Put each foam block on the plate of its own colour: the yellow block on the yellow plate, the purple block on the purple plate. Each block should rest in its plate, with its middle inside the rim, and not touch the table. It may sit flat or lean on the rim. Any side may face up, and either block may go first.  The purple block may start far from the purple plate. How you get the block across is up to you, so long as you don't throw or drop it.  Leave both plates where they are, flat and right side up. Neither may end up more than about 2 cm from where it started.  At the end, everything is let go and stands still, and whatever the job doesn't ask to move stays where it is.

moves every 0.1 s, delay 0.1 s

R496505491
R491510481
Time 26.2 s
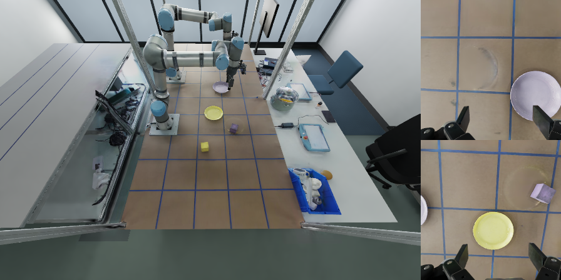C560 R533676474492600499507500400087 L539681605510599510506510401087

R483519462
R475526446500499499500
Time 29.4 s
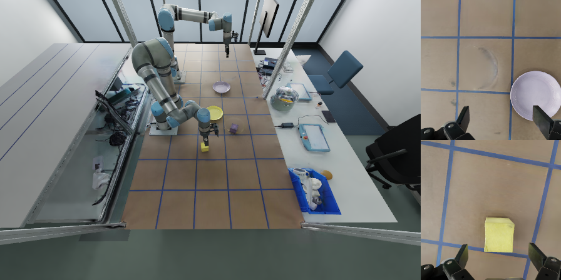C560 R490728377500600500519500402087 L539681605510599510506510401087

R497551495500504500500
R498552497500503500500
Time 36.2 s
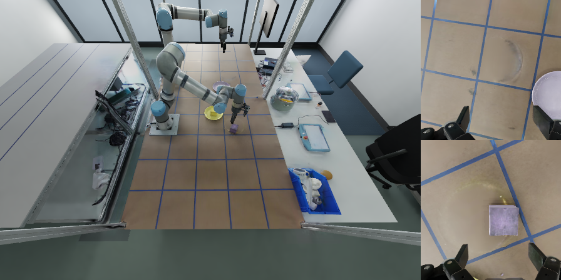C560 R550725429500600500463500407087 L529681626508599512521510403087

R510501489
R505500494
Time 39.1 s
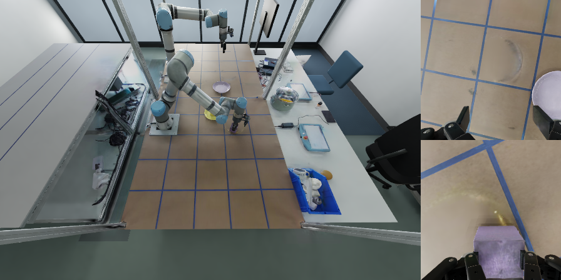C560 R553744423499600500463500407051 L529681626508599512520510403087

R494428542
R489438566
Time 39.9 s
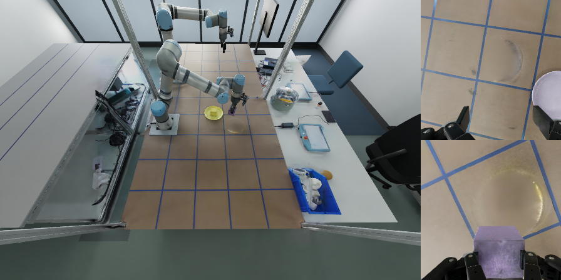C560 R548722457500600500463500407051 L529681626508599512520510403087

R479497615
R479498615
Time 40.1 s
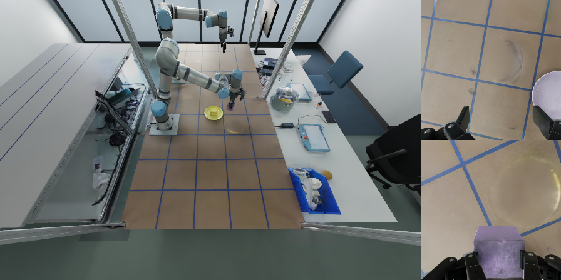C560 R545721471500600500463500407051 L529681626508599512520510403087

R479499615
R479500616
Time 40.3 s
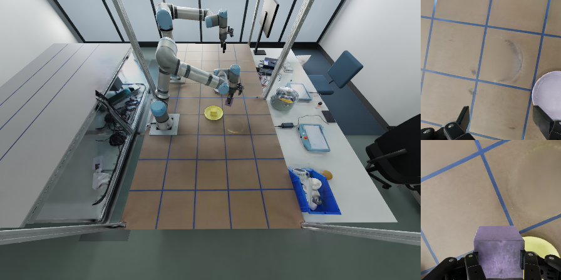C560 R543721484500600500463500407051 L529681626508599512520510403087

R479500616
R479500616
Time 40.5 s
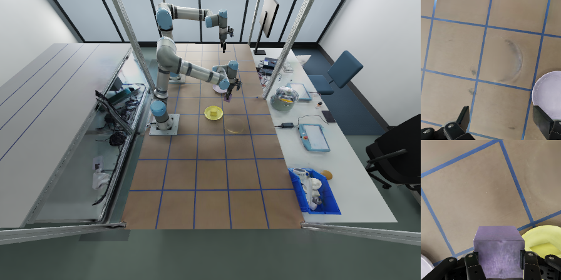C560 R540721498500600500463500407051 L529681626508599512520510403087

R479500616
R479502616
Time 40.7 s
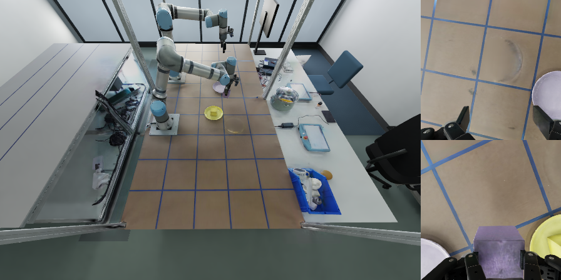C560 R538721512500600500463500407051 L529681626508599512520510403087

R479503616
R480509614
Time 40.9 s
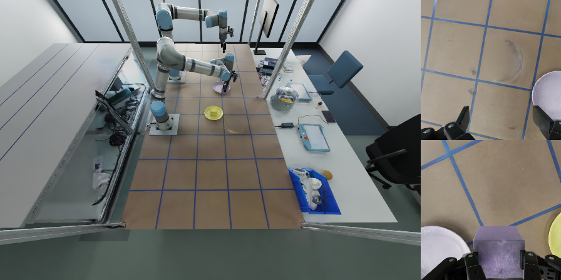C560 R535722526500600500463500407051 L529681626508599512520510403087

R480514612
R482524602
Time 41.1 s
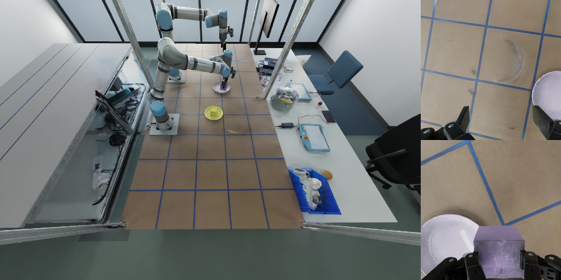C560 R533722540500600500463500407051 L529681626508599512520510403087

R483533592
R487543571
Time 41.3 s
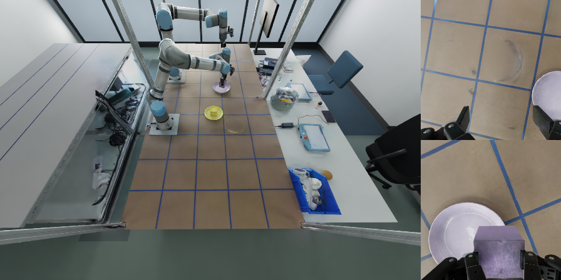C560 R531725552500600500463500407051 L529681626508599512520510403087

R490550552
R494551533
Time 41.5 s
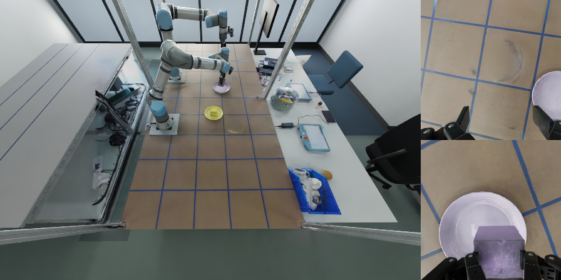C560 R529730562500600500463500407051 L529681626508599512520510403087

R496549519
R498541510
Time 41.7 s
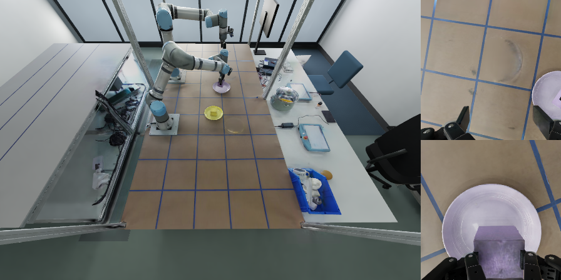C560 R528736566500600500463500407051 L529681626508599512520510403087

R498534504
R499524502500500500536
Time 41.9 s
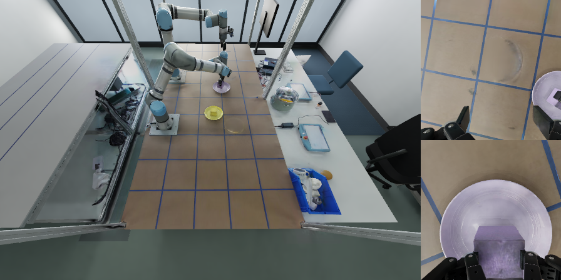C560 R528741568500600500463500407051 L529681626508599512520510403087

R499517501500500500536
R499510500500500500536
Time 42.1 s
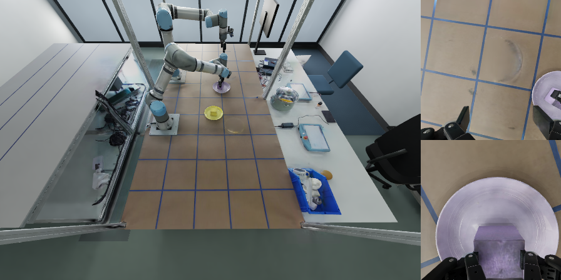C560 R528745568500600500463500407051 L529681626508599512520510403087

R499506500500500500536
R499503500500500500536
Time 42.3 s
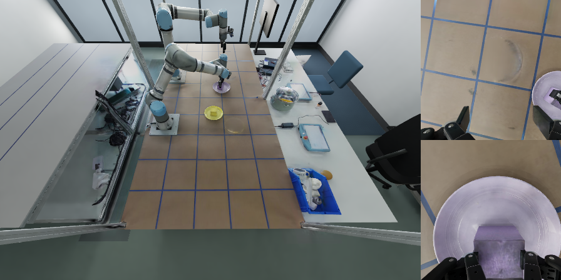C560 R528746568500600500463500407058 L529681626508599512520510403087

R499501500500500500522
R500501500500500500508
